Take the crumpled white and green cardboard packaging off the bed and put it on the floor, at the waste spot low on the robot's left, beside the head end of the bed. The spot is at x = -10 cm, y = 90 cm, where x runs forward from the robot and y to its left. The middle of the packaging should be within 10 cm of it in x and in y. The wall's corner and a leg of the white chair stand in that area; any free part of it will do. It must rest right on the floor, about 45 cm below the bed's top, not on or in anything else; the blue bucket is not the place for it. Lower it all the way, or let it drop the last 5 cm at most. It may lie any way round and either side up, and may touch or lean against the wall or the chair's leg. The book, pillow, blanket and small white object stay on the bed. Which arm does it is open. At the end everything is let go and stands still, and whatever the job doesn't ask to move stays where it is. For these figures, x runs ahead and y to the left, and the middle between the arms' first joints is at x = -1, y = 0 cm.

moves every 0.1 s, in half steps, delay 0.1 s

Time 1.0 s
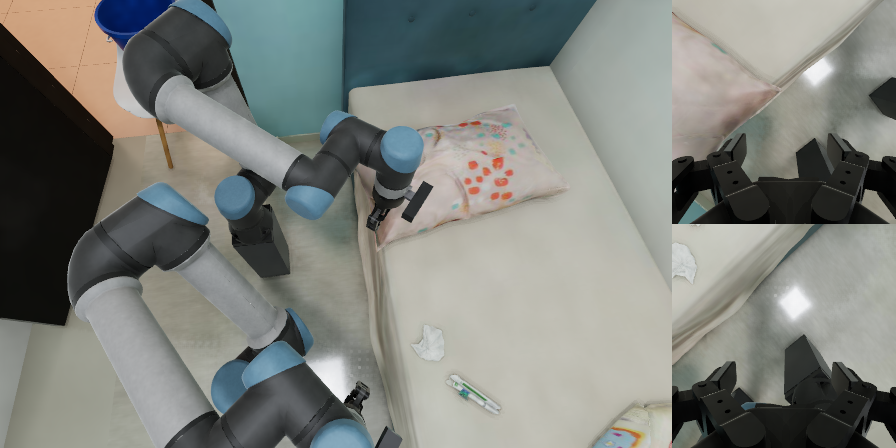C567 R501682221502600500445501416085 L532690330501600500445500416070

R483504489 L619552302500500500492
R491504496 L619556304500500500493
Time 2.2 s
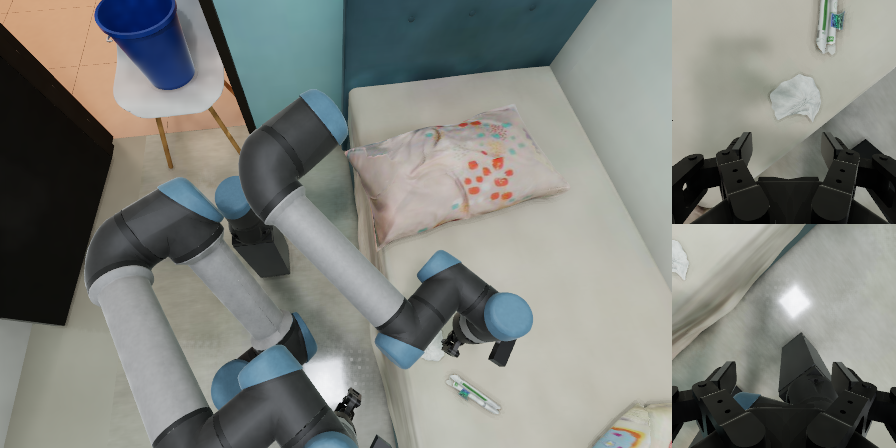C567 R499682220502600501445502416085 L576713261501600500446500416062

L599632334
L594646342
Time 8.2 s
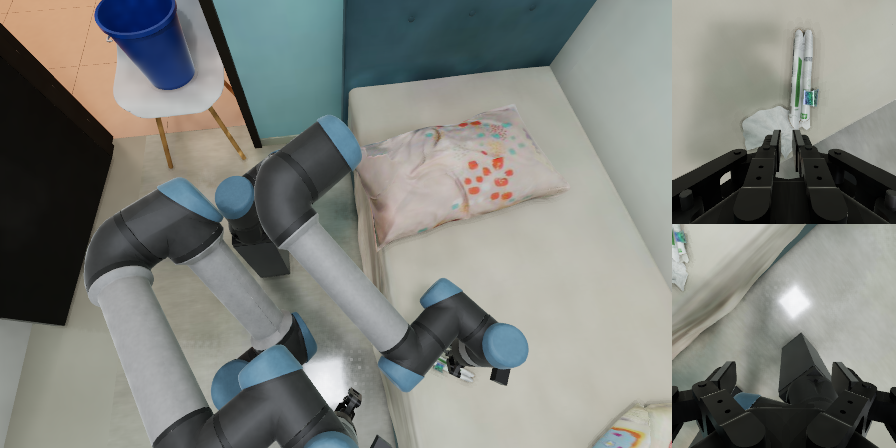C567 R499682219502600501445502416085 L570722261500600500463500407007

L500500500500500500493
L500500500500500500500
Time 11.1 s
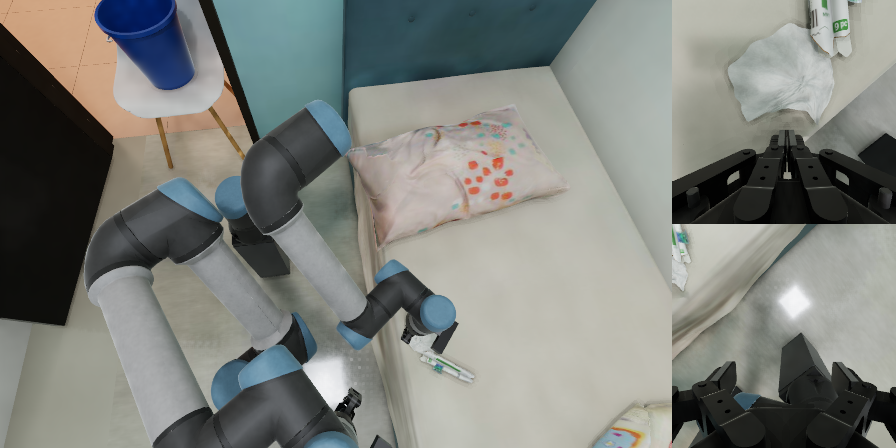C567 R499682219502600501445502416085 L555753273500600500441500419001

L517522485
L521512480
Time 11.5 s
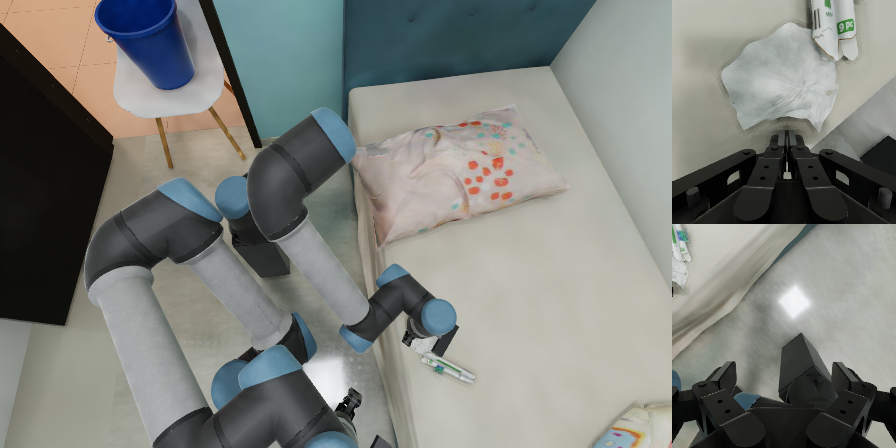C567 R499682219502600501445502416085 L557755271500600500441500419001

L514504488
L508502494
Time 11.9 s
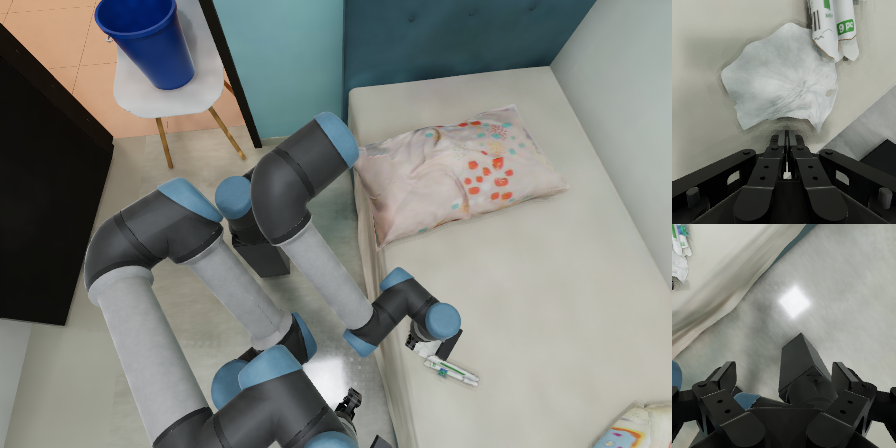C567 R499682219502600501445502416085 L559755269500600500441500419001

hold
hold
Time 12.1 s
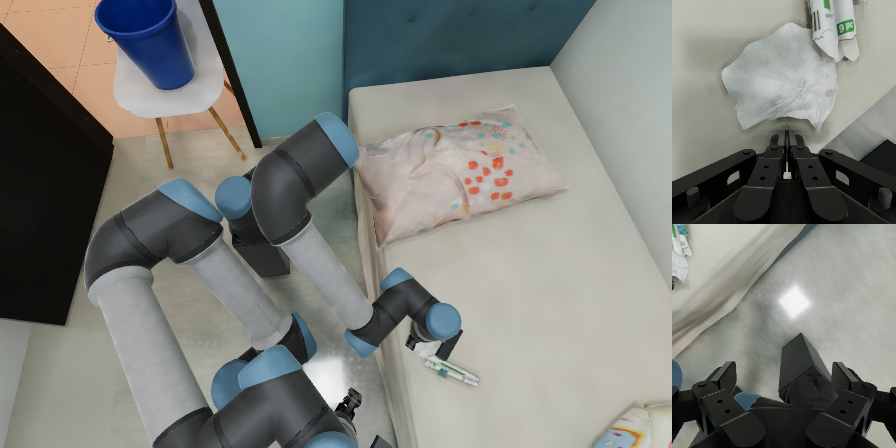C567 R499682219502600501445502416085 L559755269500600500441500419001

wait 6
L499488503500498500499
L500472500
L519440479500490500524
L535408455500484500524
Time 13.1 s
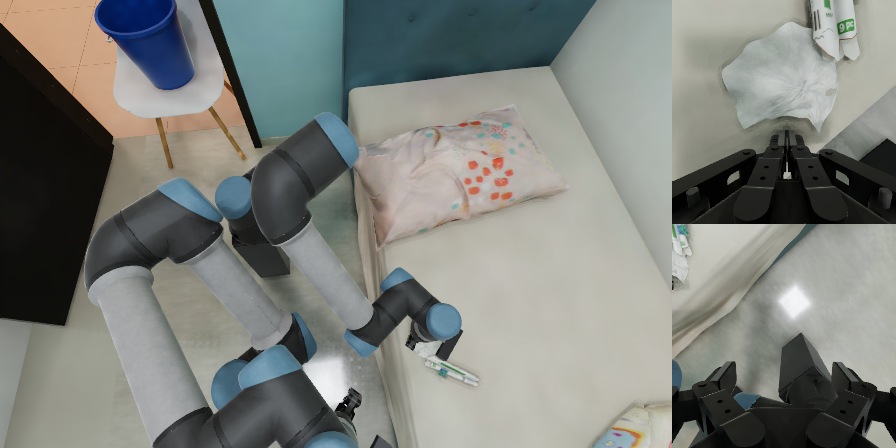C567 R499682219502600501445502416085 L559754269500600500441500419001

L572406413500476500540
L601414376500468500540
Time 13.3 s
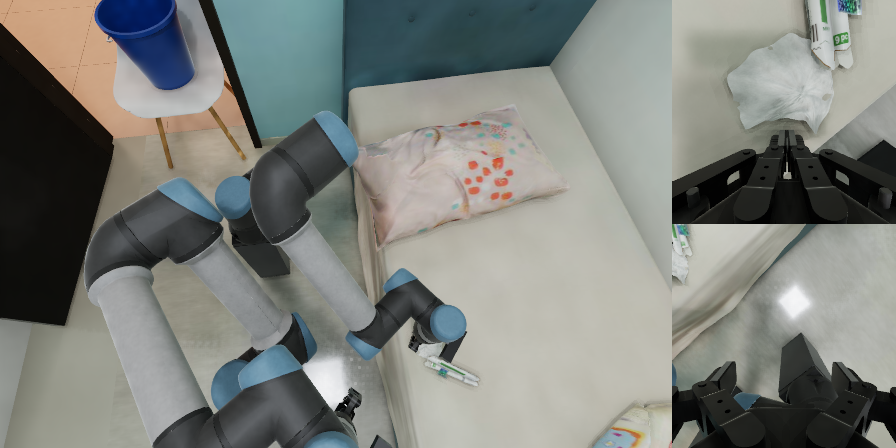C567 R499682219502600501445502416085 L562749266499600500444500417010

L615452360500470500540
L621490355500472500538
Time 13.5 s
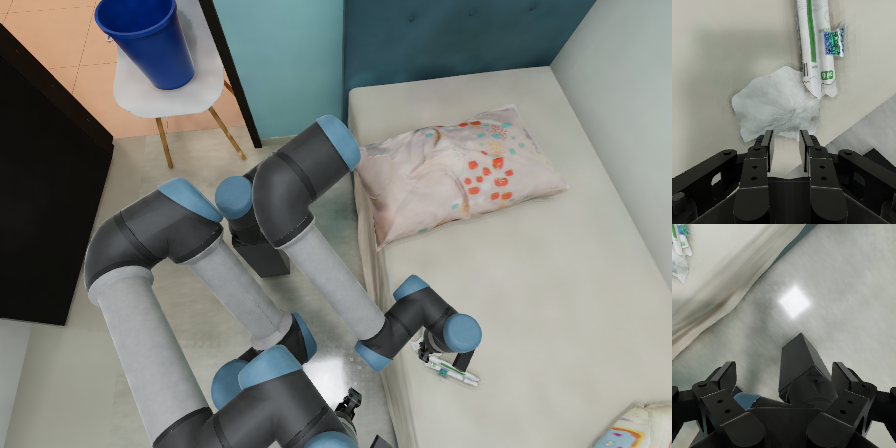C567 R499682219502600501445502416085 L568744258499600501450500413034

L601514381500480500528
L579528408500486500521
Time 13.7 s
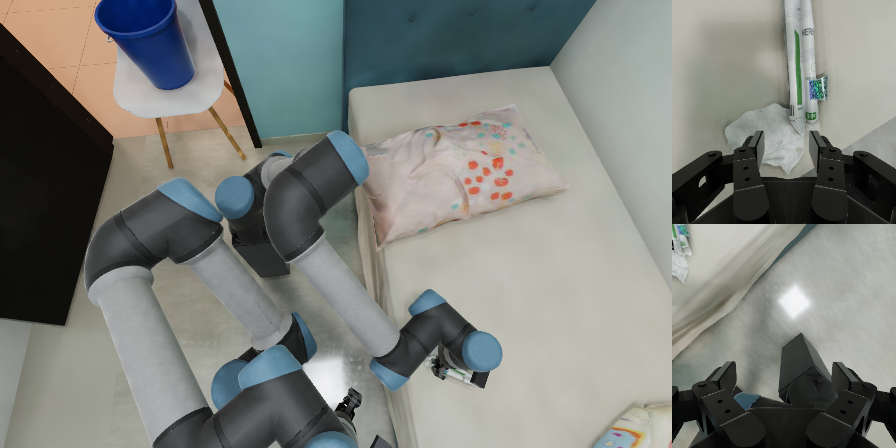C567 R499682219502600501445502416085 L576744250499600501455500411047

L549524441499492498516
L527518466499496498505
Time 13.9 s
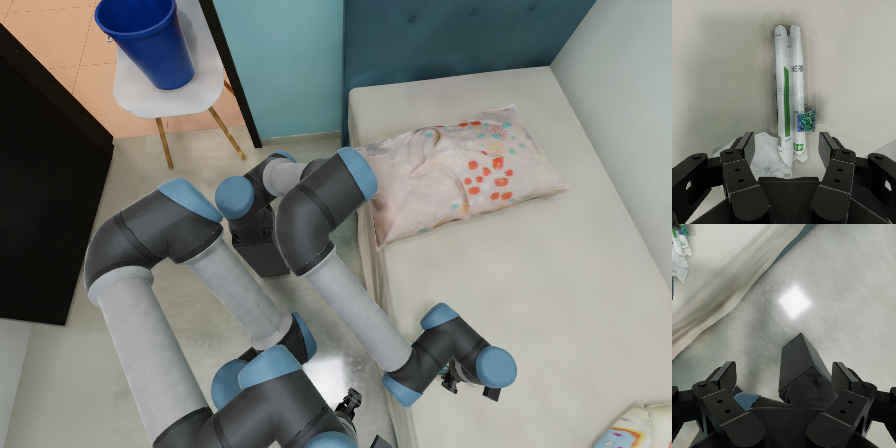C567 R499682219502600501445502416085 L580746245499600501457500410062

L513510482
L506504490
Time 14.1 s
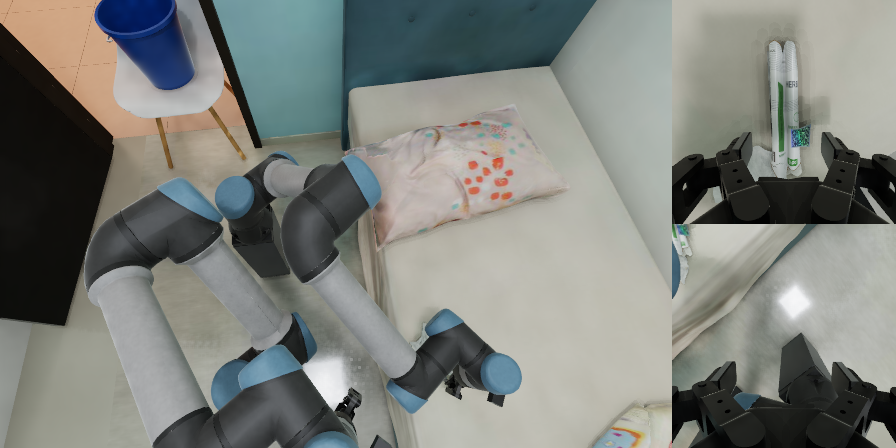C567 R499682219502600501445502416085 L581747243500600501458500409062

L504500494
L502498495
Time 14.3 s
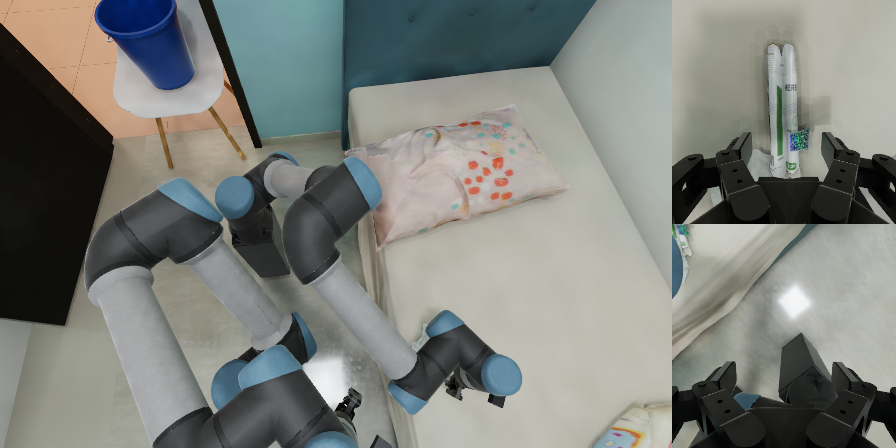C567 R499682219502600501445502416085 L582747243500600501458500409062

L500498496
hold
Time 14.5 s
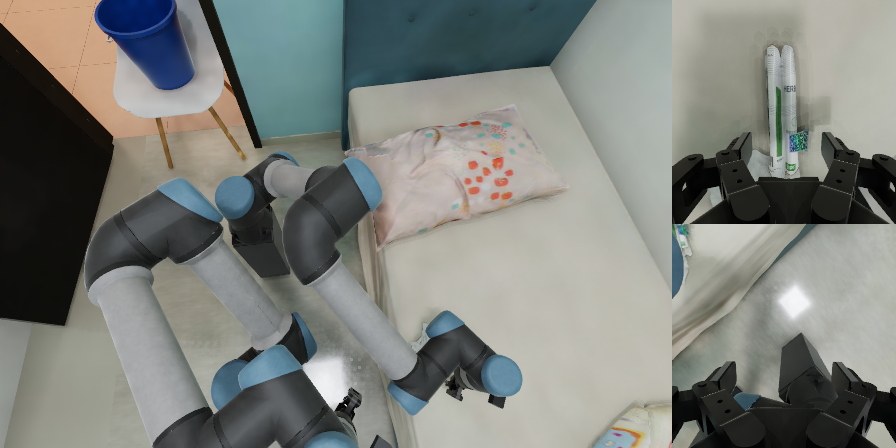C567 R499682219502600501445502416085 L582747242500600500458500409062

hold
hold
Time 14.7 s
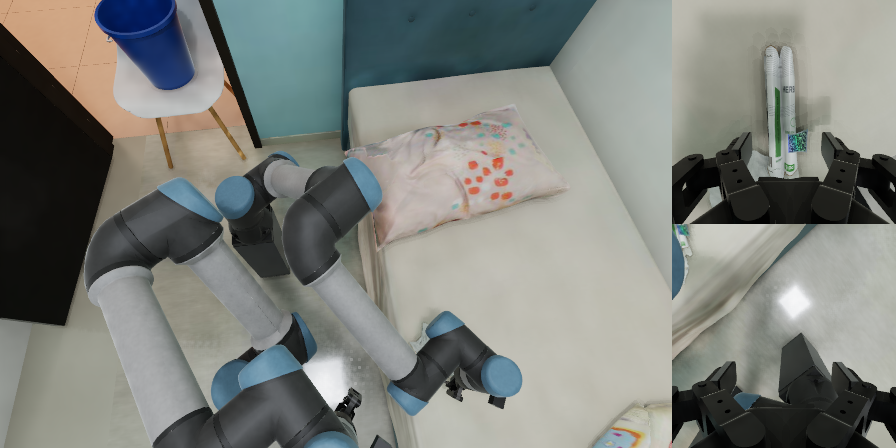C567 R499682219502600501445502416085 L582747242500600500458500409062

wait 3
L510504502
L521510498501498502500
L530526498499496503500
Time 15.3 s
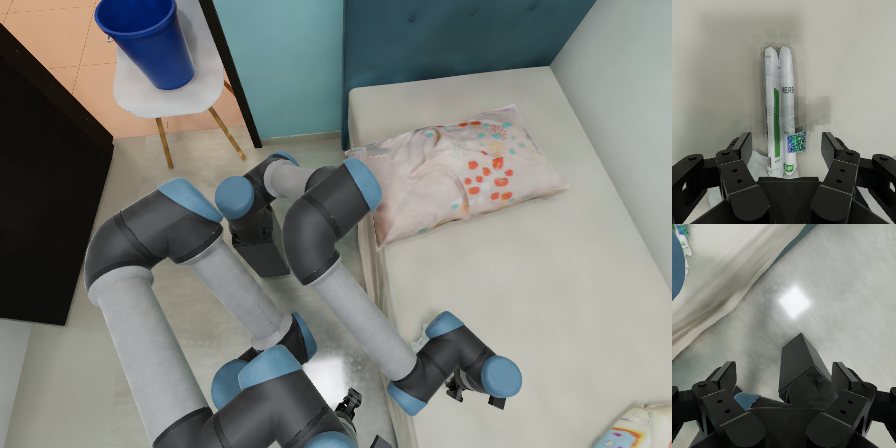C567 R499682219502600501445502416085 L582747242500600500458500409062

L537542497499494503500
L531548500
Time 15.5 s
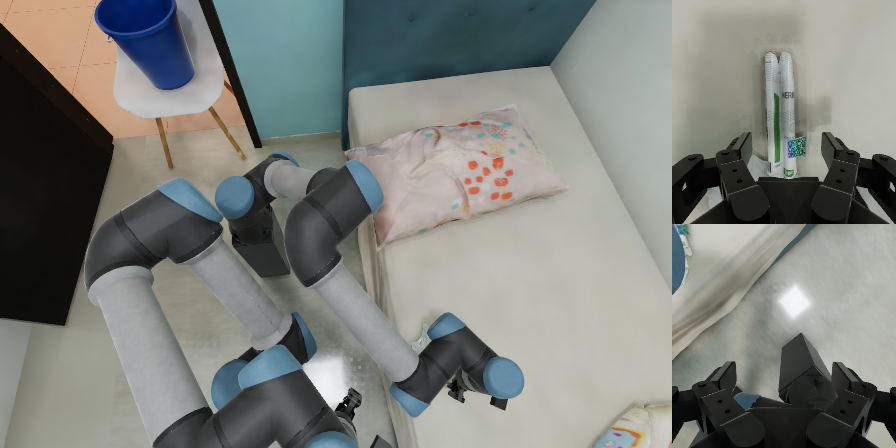C567 R499682219502600501445502416085 L584749241500600500459500409062

L525548501
L517538502500498500493
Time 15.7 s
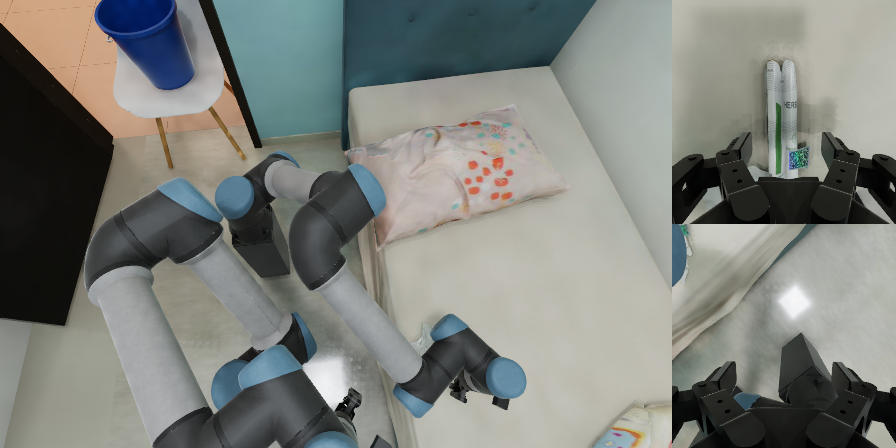C567 R499682219502600501445502416085 L586752241499600500459500409062

L511526503500498500493
L508516503500498500486
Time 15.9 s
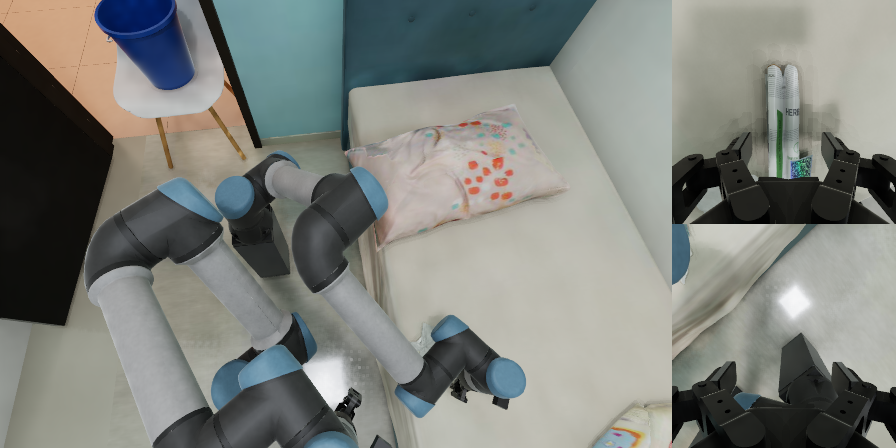C567 R499682219502600501445502416085 L586754241499600500460500408062

L506510504500498500486
L505506504500498500483
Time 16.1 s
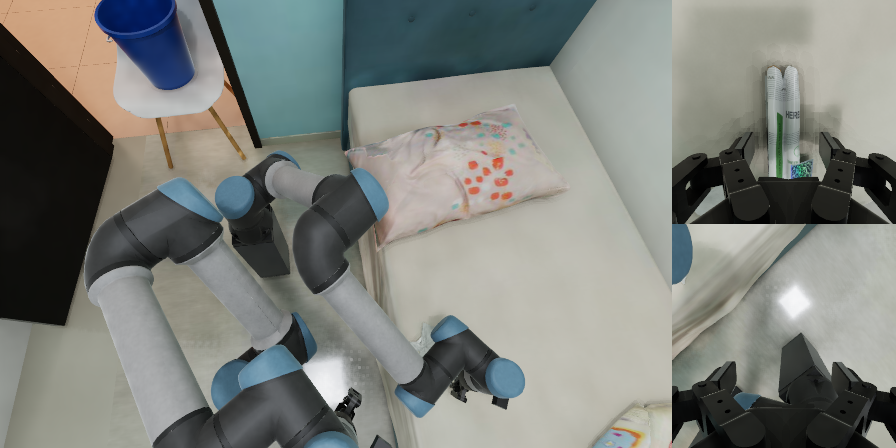C567 R499682219502600501445502416085 L586755241499600500460500408055

L505504504500498500486
L505502504500500500460
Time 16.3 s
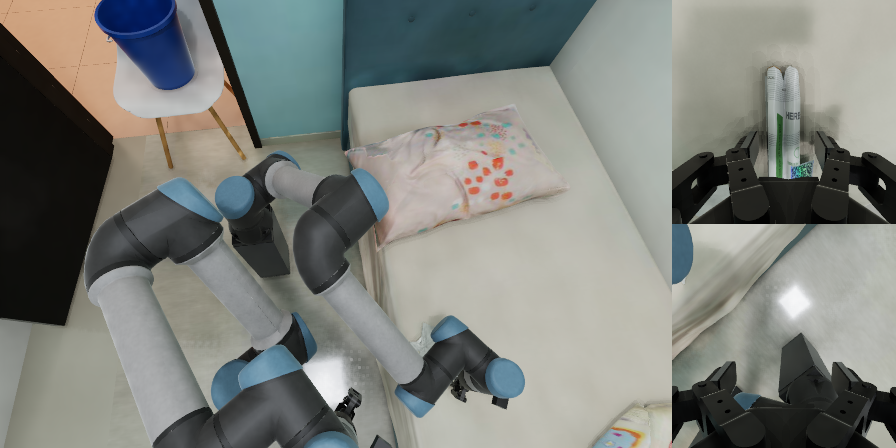C567 R499682219502600501445502416085 L587755241499600500460500408048

L504502503500500500460
L503502501500500500460
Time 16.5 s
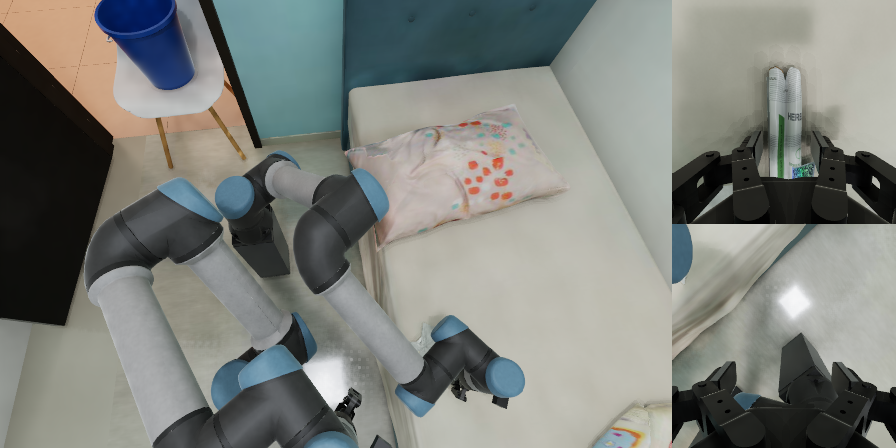C567 R499682219502600501445502416085 L587755241499600500460500408041

L501500502500500500460
L500500500500500500469
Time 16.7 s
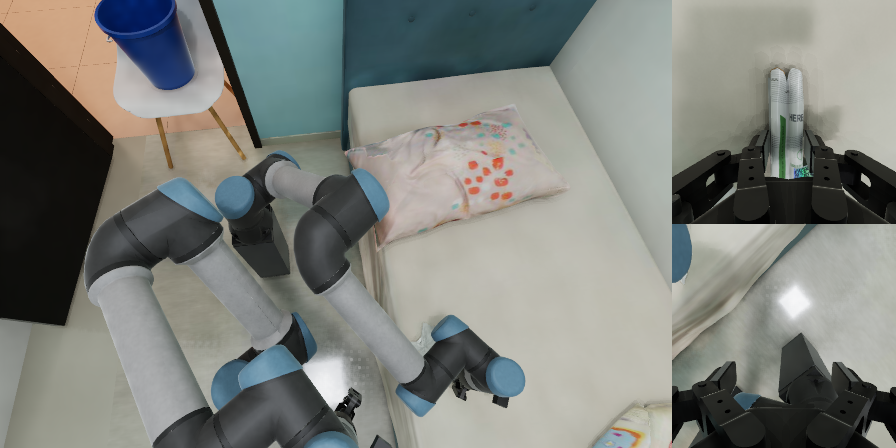C567 R499682219502600501445502416085 L587755241499600500460500408029

L500500500500500500472
L499500498500500500472
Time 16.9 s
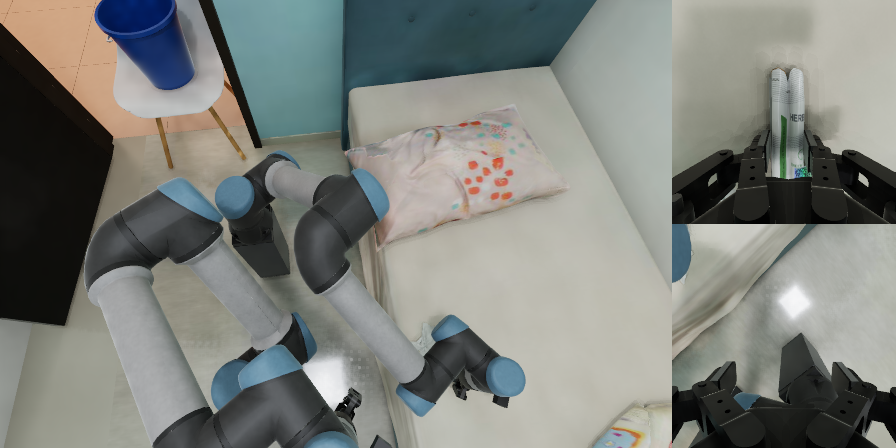C567 R499682219502600501445502416085 L587755241499600500461500408029

L499500498500500500472
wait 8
L498486501
L498472501
L488430511500496500490
L480392517500494500490
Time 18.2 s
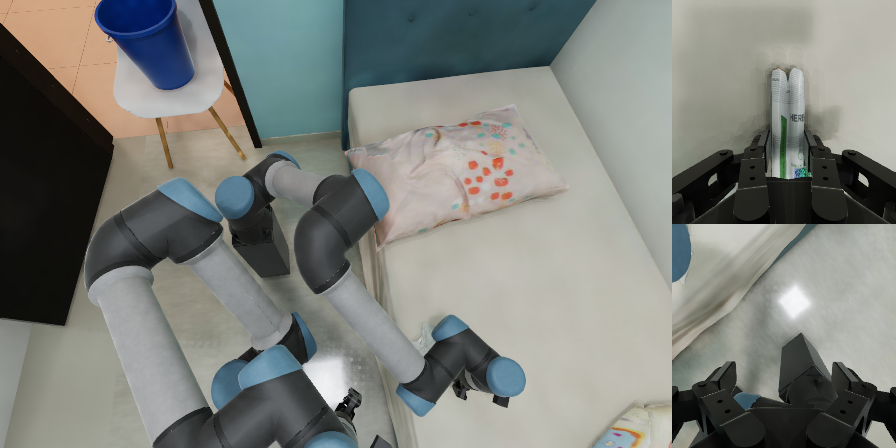C567 R499682219502600501445502416085 L587754242499600500461500408029

L453358544500488500490
L429340568500486500490
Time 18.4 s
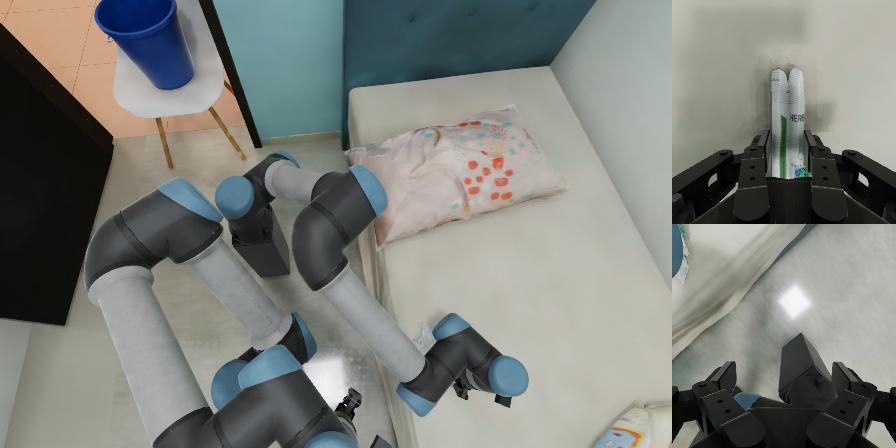C567 R499682219502600501445502416085 L586747243499600500462500407029

L403346599500482500490
L384356625500482500490
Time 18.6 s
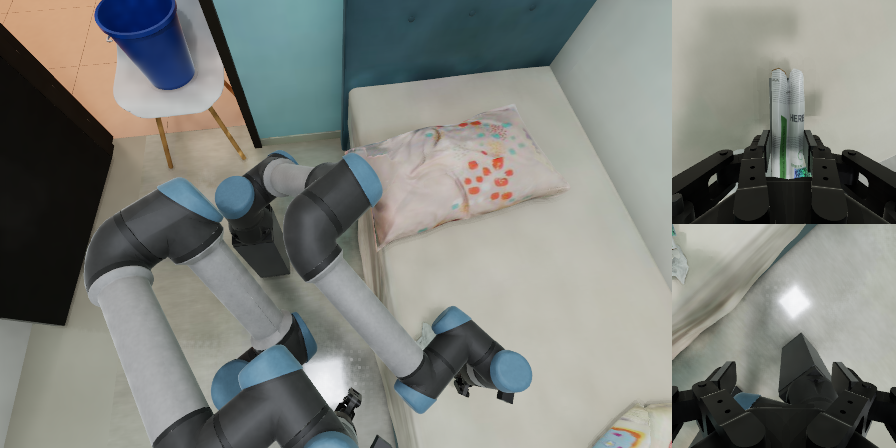C567 R499682219502600501445502416085 L582738247499600500465500406029

L371378647500480500490
L365396662500478500490
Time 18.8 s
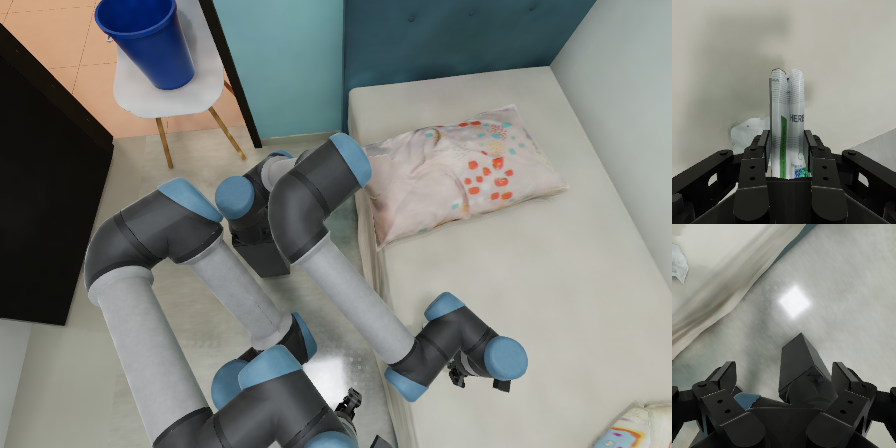C567 R499682219502600501445502416085 L574730255499600500469500405029

L362416674499476498490
L362430681499474498490
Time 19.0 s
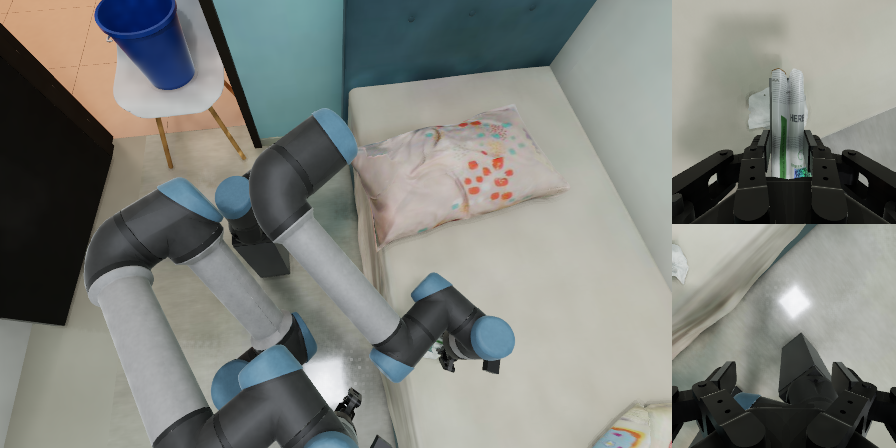C567 R499682219502600501445502416085 L566724264499600500473500404029

L363444688499472498490
L364454691499472498490
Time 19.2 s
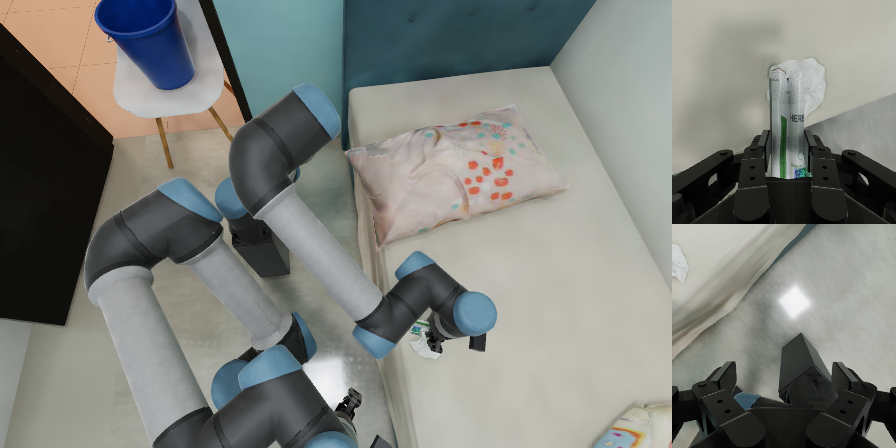C567 R499682219502600501445502416085 L558720275499600500479500402029

L367464696500470500490
L368472698500470500490
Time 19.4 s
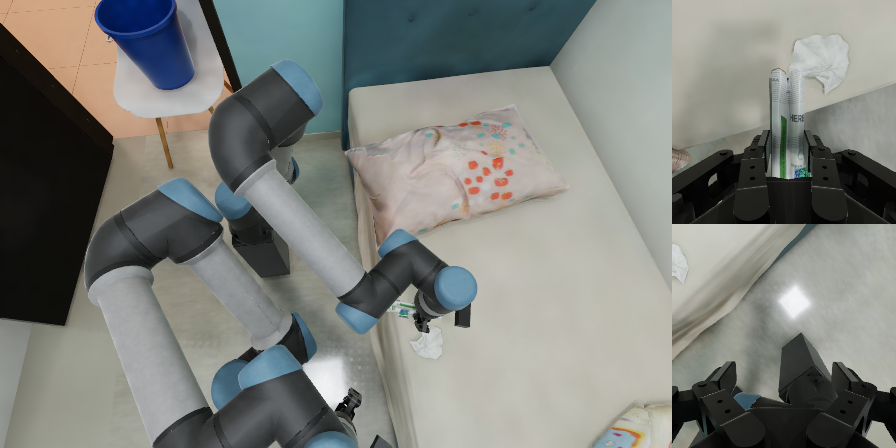C567 R499682219502600501445502416085 L550717286499600500484500401029

L370478702500470500490
L372484701500468500490
